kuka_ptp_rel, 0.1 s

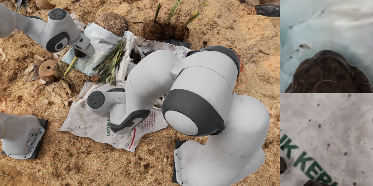R joints 34 31 31 -136 -43 158 6, 147 22 50, -1 0 -100, 62 79 0, 48. L joints -14 22 -8 -135 8 157 36, 465 241 87, -1 0 -100, -34 -94 0, 67. Camera 40 -158 923, 26 4 -96, 15 -99 0

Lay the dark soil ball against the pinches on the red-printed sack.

R: PTP_REL {A1 0.13, A2 0.09, A3 -0.09, A4 0.03, A5 -0.11, A6 0.05, A7 0.15}
R: GRIP(49.1)
L: GRIP(61.5)
